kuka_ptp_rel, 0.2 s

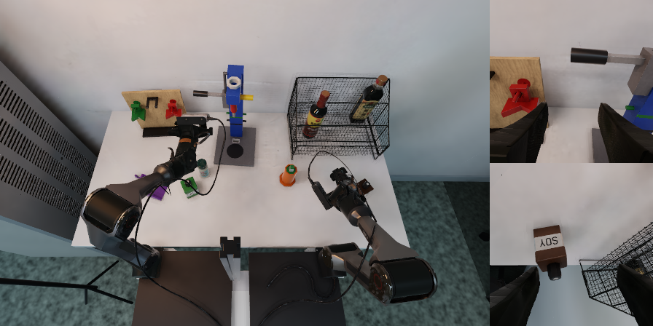R joints 6 66 -23 -55 36 -70, 236 -376 125, 47 -44 -76, 83 52 22, 80. L joints -29 94 -49 -50 -34 32, 442 161 228, 96 -1 -28, -1 -100 1, 49. Camera -110 0 965, 46 -2 -89, 0 -100 2

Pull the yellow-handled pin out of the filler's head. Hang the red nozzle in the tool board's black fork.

R: PTP_REL {A1 0.67, A2 -2.11, A3 0.74, A4 -1.11, A5 -3.68, A6 0.61}
R: GRIP(80.3)
L: PTP_REL {A1 -4.91, A2 -0.37, A3 -0.84, A4 -4.39, A5 -2.76, A6 3.17}
L: GRIP(49.7)
